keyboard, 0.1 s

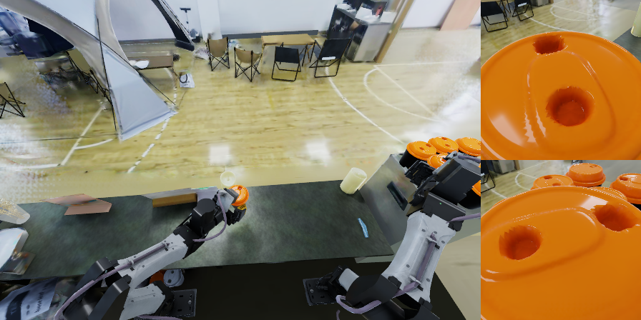R 599 483 341, 71 34 62, 66 0 -75, 73. L -30 673 362, 63 32 71, 74 2 -67, 68. Camera 850, -1 76 65, 100 2 0

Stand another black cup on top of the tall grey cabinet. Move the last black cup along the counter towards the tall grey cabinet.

R> d4 f4 w1 x1 L> d7 f7 s1 k1 e1 x2
